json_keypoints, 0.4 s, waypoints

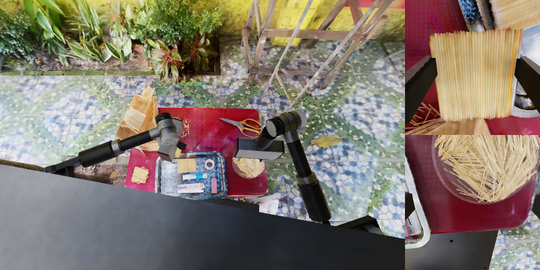R 401 -133 132, 1 0 -100, 10 -99 1, 82. L 412 185 58, 1 0 -100, -99 13 -1, 52. Base. Head 10 66. Camera 145 14 880, 40 7 -91, 17 -98 0
{"right": {"points": [400.4, -132.0, 252.0, 395.9, -82.0, 131.7, 406.4, -183.2, 132.2]}, "left": {"points": [411.6, 184.9, 178.4, 376.5, 189.5, 58.2, 448.2, 180.3, 58.6]}, "base": [0.0, 0.0, 0.000], "head": [0.176, 1.152]}

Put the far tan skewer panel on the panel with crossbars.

{"right": {"points": [400.3, -132.0, 251.8, 395.8, -81.9, 131.5, 406.1, -183.1, 132.0]}, "left": {"points": [313.7, 267.8, 174.2, 281.4, 271.8, 54.1, 347.0, 263.3, 54.4]}}
